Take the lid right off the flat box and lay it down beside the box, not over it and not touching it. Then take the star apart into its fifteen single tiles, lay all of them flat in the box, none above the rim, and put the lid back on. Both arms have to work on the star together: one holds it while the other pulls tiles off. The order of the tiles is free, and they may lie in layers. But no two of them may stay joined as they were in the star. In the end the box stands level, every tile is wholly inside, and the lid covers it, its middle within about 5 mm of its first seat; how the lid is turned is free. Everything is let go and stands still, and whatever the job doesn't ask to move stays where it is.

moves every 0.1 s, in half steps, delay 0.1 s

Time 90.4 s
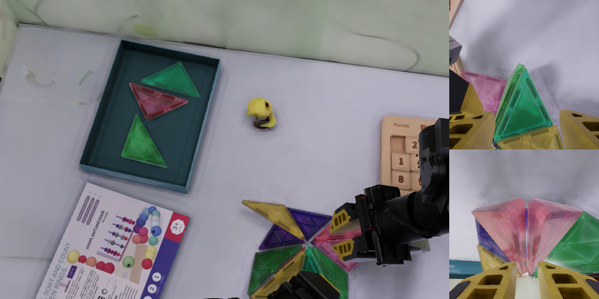C569 R539693289441581495509501400016 L531689267560574529454562437049

hold
hold
hold
hold
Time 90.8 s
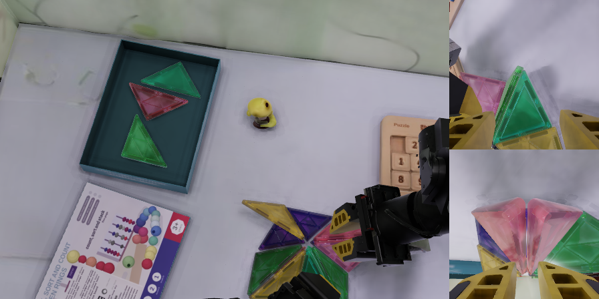C569 R539693289441581495509501400016 L531690266561574528453562437049

L507506507
L516510509
L523510512
L525498513
L529486515502500491500
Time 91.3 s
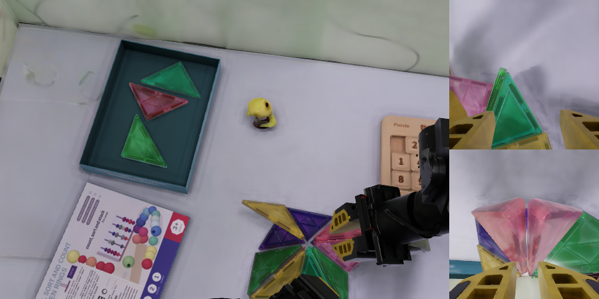C569 R539693289441581495509501400016 L531694266558577527450559436049

L529486515504500489500
L529492515502500491500
L527494513503498493500
L523494512503498493500
